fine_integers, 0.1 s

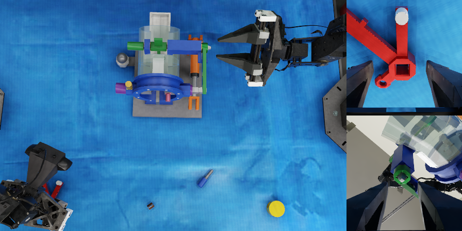R 116 -117 154, 2 100 1, -72 2 -69, 27. L -207 260 16, -4 -3 -100, -40 -91 5, 49. Camera -168 -2 809, 21 -2 -98, 1 -100 2
11562,-11746,15442,-14616,6413,6121,2687,-20741,25974,1590,30315,-6422,-564,4930

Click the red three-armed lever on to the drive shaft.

11567,-11743,15449,-14622,6423,6104,2649,-20738,25977,1556,30314,-6422,-564,4947
